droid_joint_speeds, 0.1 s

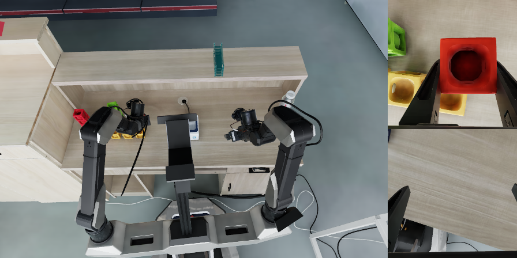R joints 14 95 -26 -30 -2 -1, 326 -256 140, 54 18 -82, 22 -97 -6, 106. L joints -22 125 -67 -22 21 -16, 483 197 86, 65 4 -76, 6 -100 0, 44. Camera -190 -30 1108, 50 -3 -87, -10 -99 -2

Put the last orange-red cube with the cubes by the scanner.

[0.00, 0.00, 0.00, 0.00, 0.00, 0.00, 0.00, -0.02, -0.27, 0.86, -0.55, -0.09, 0.12, 0.71]
